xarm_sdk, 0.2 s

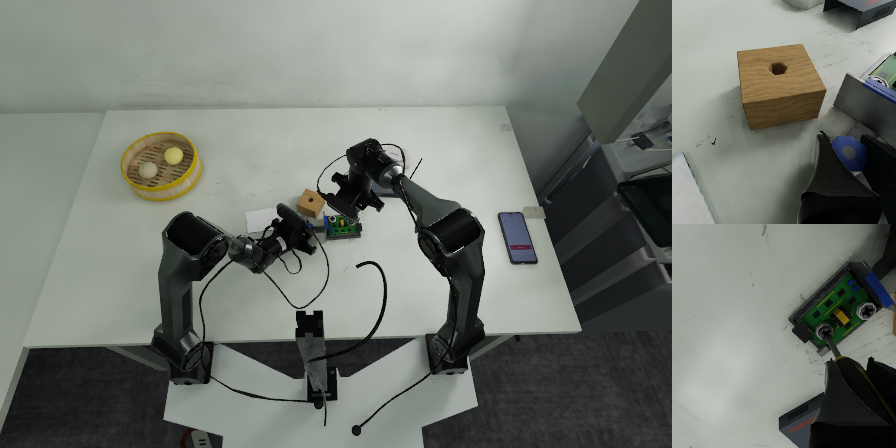R 347 -93 124, 7 4 -100, 62 78 7, 23. L 345 29 19, 65 -56 -52, -65 -76 0, 24. Camera -189 -16 972, 49 -3 -87, -3 -100 1
right.set_servo_cartesian([347.1, -93.1, 124.1, 175.9, 1.7, 141.6])
right.set_gripper_position(197)
left.set_servo_cartesian([344.5, 29.3, 19.5, 179.9, -58.8, -40.8])
left.set_gripper_position(204)

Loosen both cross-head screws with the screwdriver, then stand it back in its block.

right.set_servo_cartesian([347.7, -93.1, 129.2, 175.1, 1.6, 141.2])
right.set_gripper_position(0)
left.set_servo_cartesian([344.5, 29.3, 19.5, 179.9, -58.9, -40.9])
left.set_gripper_position(0)
